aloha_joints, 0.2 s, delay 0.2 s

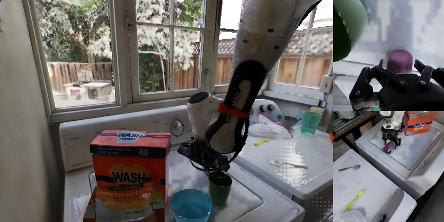R joints 27 30 -20 -130 -32 158 111, 538 23 23, 12 -34 -93, 95 32 0, 85. Camera 34 437 465, 88 -36 -30, -38 -93 1
[0.472, 0.517, -0.347, -2.261, -0.562, 2.763, 1.942, 1.00]

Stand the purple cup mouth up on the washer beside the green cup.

[-0.073, 0.476, 0.089, -2.233, -0.078, 2.711, 1.307, 1.00]
